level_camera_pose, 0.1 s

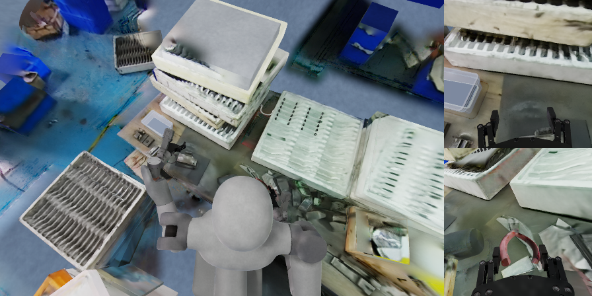R 240 1223 290, -28 33 90, 93 31 18, 55. L -242 1115 525, 25 57 78, 95 2 -32, 71. Camera 1312, 0 92 40, 100 0 0
R560806323472533590593531518055 L440779381525557578595502468071

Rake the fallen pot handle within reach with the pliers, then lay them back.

R555797338473529592588546512015
